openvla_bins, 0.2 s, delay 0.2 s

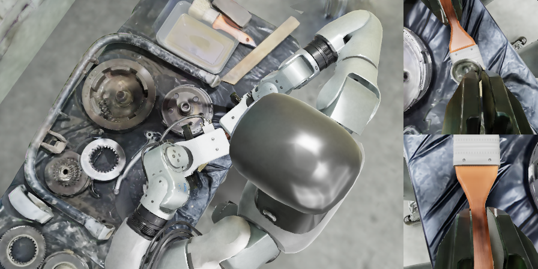R 61 -3 922, -49 53 69, -64 -75 12, 10. L 8 42 843, 44 -3 90, 36 92 -15, 3. Camera 930, 0 -16 -99

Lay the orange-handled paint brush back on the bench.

128 128 128 128 128 128 0 128 128 128 128 128 128 0
